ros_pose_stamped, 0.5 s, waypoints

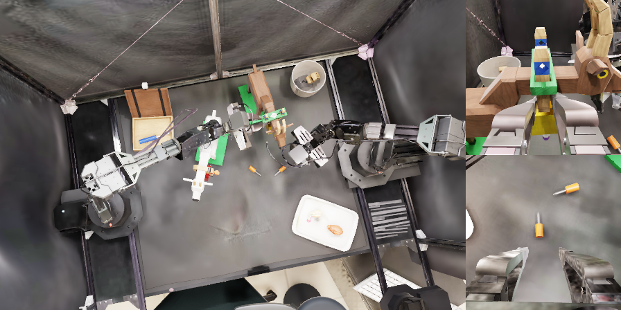R 51 -198 93, -19 45 -87, 90 44 3, 37. L 178 -105 194, 10 -94 -34, -100 -10 -2, 13. Camera -89 61 1346, 15 -4 -99, -19 -98 1
right_pose: {position: {x: 0.0507, y: -0.1984, z: 0.0934}, orientation: {x: -0.507, y: -0.824, z: -0.146, w: 0.205}}
right_gripper: {position: 0.0373}
left_pose: {position: {x: 0.1782, y: -0.1046, z: 0.1942}, orientation: {x: 0.602, y: -0.555, z: 0.431, w: 0.379}}
left_gripper: {position: 0.0133}

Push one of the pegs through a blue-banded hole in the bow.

right_pose: {position: {x: 0.0309, y: -0.1663, z: 0.0160}, orientation: {x: -0.487, y: -0.847, z: -0.106, w: 0.186}}
right_gripper: {position: 0.0378}
left_pose: {position: {x: 0.1781, y: -0.1047, z: 0.1943}, orientation: {x: 0.601, y: -0.555, z: 0.431, w: 0.380}}
left_gripper: {position: 0.0000}
